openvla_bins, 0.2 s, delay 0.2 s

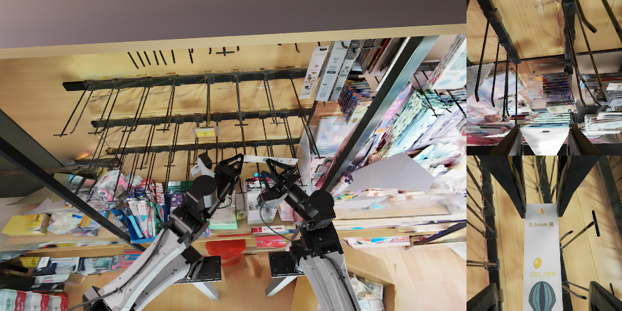R 102 41 725, -65 -67 36, 12 -56 -82, 67. L 17 17 730, 51 -67 54, 12 -57 -81, 33. Camera 1420, -2 -56 -83

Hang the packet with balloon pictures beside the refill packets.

121 120 132 128 128 129 176 128 128 128 128 128 128 74
